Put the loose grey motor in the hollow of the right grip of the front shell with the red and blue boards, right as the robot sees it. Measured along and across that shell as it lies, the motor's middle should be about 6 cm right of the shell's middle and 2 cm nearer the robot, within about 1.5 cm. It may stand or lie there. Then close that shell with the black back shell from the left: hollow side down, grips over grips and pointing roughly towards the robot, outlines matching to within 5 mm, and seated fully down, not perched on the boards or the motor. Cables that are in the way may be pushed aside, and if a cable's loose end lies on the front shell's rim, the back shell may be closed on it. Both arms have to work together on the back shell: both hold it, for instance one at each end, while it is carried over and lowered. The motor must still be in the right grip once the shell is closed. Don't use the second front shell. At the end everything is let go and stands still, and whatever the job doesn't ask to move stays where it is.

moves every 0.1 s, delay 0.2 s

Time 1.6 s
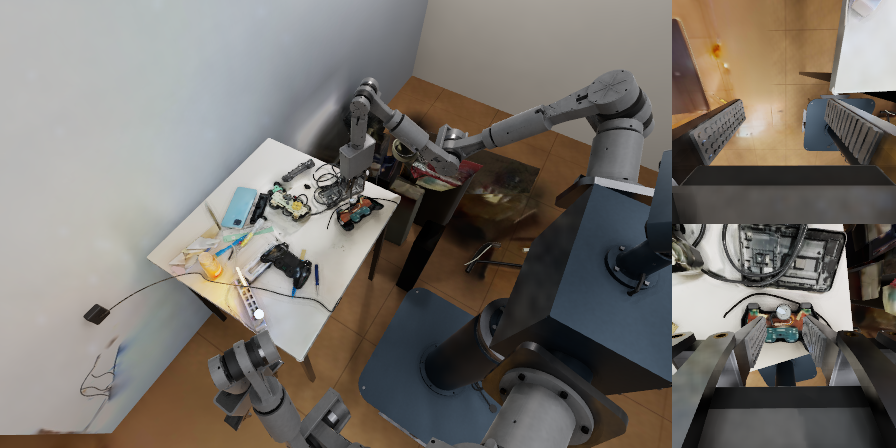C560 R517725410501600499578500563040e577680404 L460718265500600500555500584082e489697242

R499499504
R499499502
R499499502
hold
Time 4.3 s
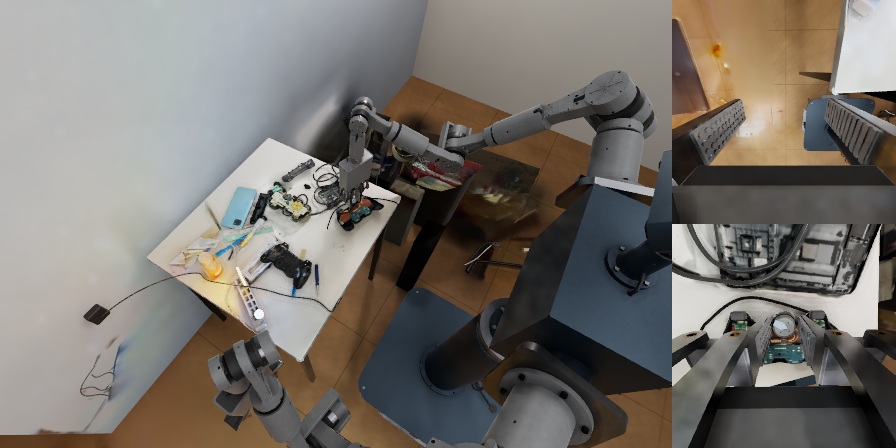C560 R516740411501600499578500562028e583684410 L460718265500600500555500584082e489697242

R500500500500500500494
R500500500500500500494
R500500500500500500495
R500500500500500500494
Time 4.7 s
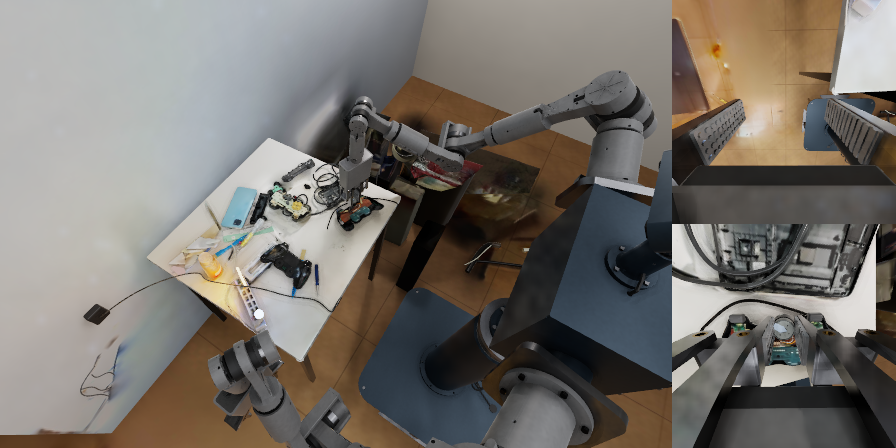C560 R516740412501600500578500562021e583684411 L460718265500600500555500584082e489697242

R500500500500500500494
R500500500500500500495
R500494500500500500495
R500488500500500500507
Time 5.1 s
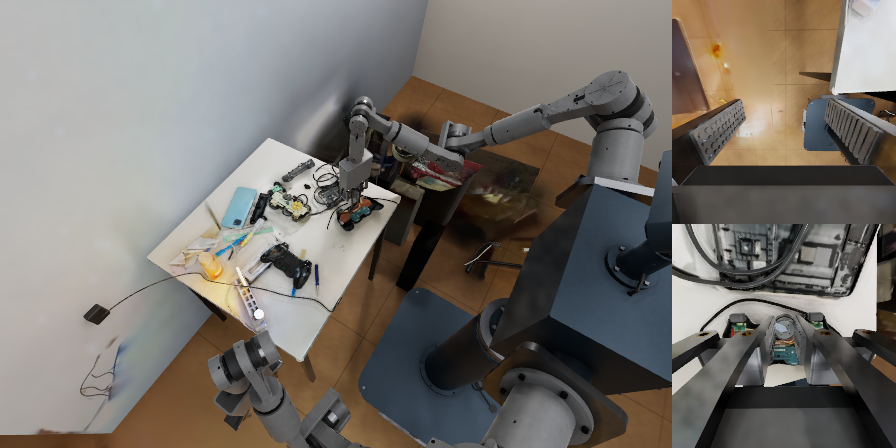C560 R516740411501600499578500562018e583684411 L460718265500600500555500584082e489697242

R512490499499500495500
R523494498498500491500
R527497498497500489500
R528500498497500488500e499495509
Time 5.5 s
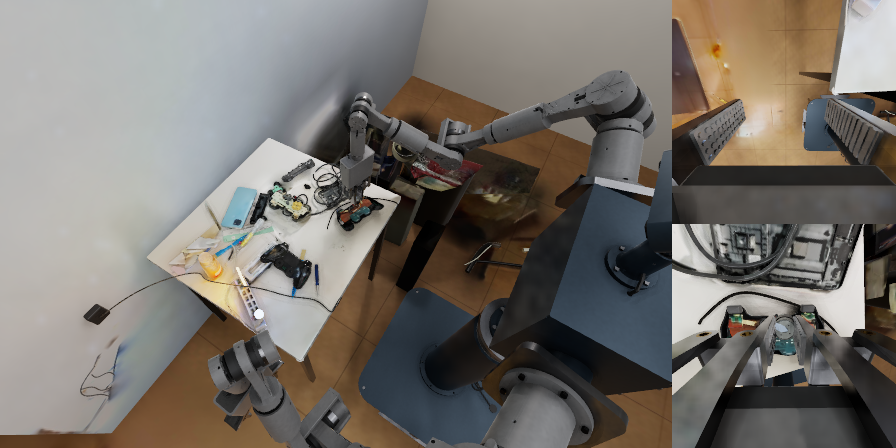C560 R520736411506600499578496563018e582682412 L460718265500600500555500584082e489697242

R525503498497500490500e500496509
R523505499498500491500
R513508499499500495500
R503510500
